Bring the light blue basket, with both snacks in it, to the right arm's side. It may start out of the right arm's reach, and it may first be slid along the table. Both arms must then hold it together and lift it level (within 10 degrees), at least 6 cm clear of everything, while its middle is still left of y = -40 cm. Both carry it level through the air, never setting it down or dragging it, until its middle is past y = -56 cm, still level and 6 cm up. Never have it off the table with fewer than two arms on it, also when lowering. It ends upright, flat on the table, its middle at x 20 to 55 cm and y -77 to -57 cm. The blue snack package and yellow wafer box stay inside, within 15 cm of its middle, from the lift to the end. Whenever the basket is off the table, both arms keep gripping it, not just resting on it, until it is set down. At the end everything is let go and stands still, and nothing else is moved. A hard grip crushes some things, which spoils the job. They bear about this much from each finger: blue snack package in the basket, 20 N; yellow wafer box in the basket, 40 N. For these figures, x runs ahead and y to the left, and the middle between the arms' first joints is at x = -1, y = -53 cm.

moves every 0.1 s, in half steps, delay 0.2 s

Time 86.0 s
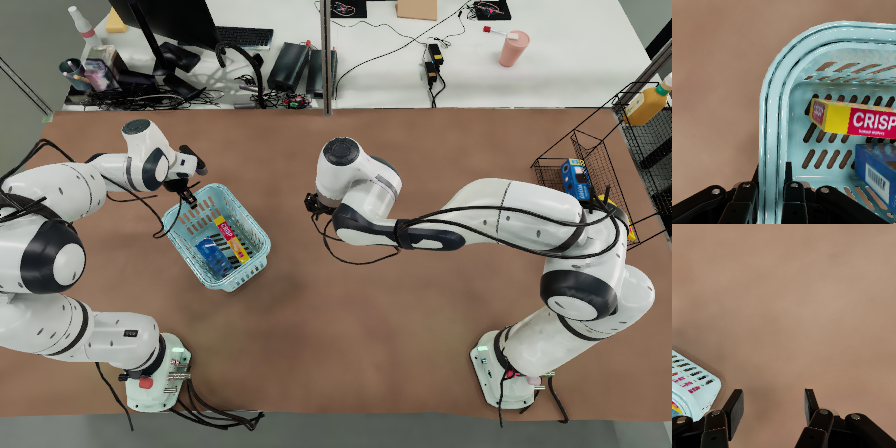C564 R490742368490599507594512467056e601652309 L382778402507599493571490431019e365647307

R413570481495508504500 L558480458501462503490
R418574484495508504500 L558480458501462503490
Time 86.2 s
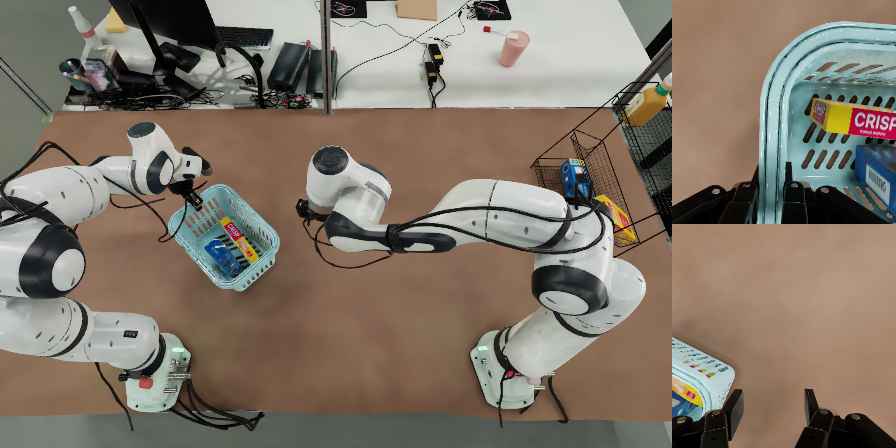C564 R483747365489599507593512465056e597655313 L388778399508599493578489438019e366647305

R438556492496506503500 L540482467504470502490
R447554497496506503500 L534480470504472502490
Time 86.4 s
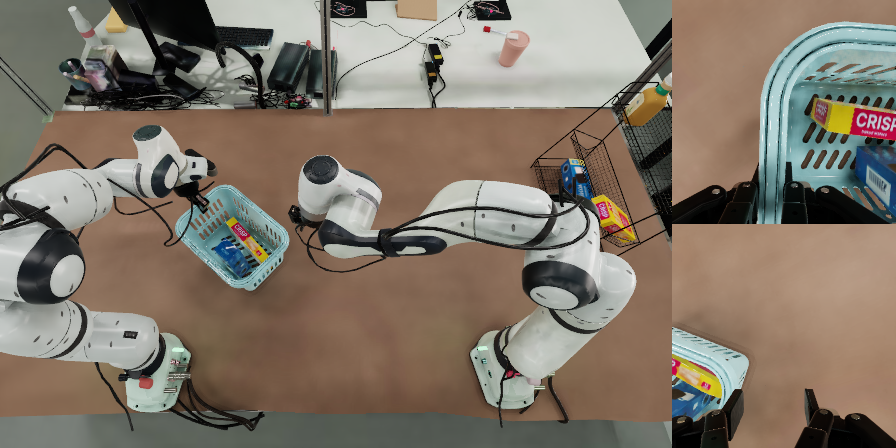C564 R478752363489599507592513464056e594657315 L393778397508599493582489444019e366647304

R456550502496506503500 L528482472504474502490
R458548503496506503500 L530480473504474502490
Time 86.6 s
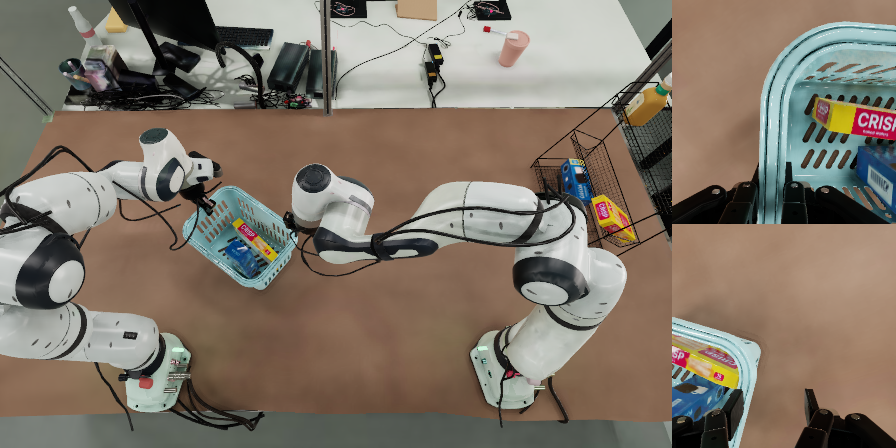C564 R476755362489599507592513464056e592658317 L395778396509599494584489448019e367647303

R466540505496506503500 L524480476504480502490
R469538506497506501500 L522480480504482502490
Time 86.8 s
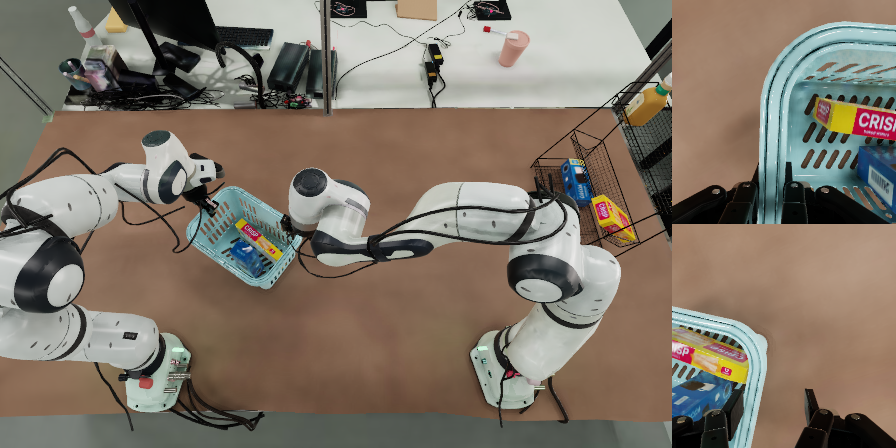C564 R474759361488599506592513463056e590660318 L398778394509599494587489453019e367646301

R473534508 L517480482503482504490
R476530508 L514480482503484504490
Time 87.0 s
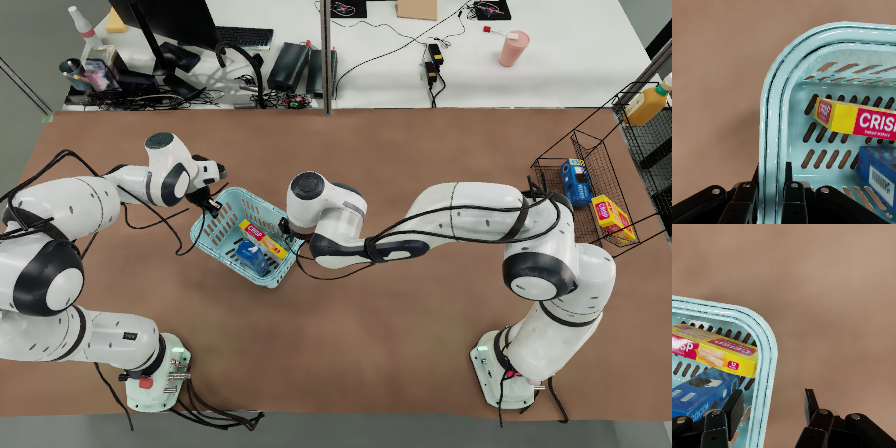C564 R473761361488599506592513462056e589661319 L400778393509599494589489455019e367646301

R479522509 L507486488502486501490
R481516510 L497492492501490498490
